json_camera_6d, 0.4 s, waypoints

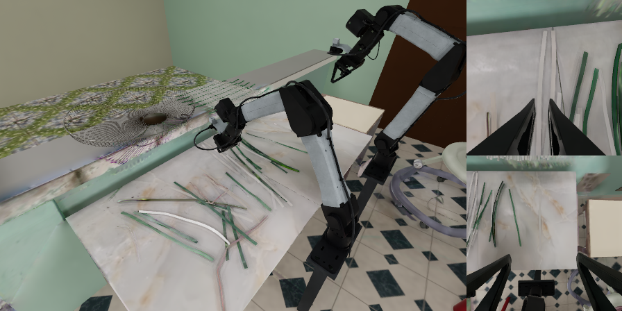R 429 -322 926, -33 54 78, 66 -46 60, 98. L -48 -28 952, -34 46 82, 75 -39 53, 22. Camera 617, 0 -79 -61
{"right": {"position": [0.429, -0.322, 0.926], "rotation": [-0.679, -0.705, 0.203, 0.657, -0.461, 0.597], "gripper": 0.098}, "left": {"position": [-0.048, -0.028, 0.952], "rotation": [-0.566, -0.798, 0.208, 0.751, -0.394, 0.530], "gripper": 0.022}}

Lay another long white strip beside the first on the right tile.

{"right": {"position": [0.429, -0.323, 0.926], "rotation": [-0.679, -0.705, 0.203, 0.657, -0.461, 0.597], "gripper": 0.098}, "left": {"position": [-0.050, 0.021, 0.976], "rotation": [-0.562, -0.802, 0.203, 0.755, -0.397, 0.522], "gripper": 0.022}}
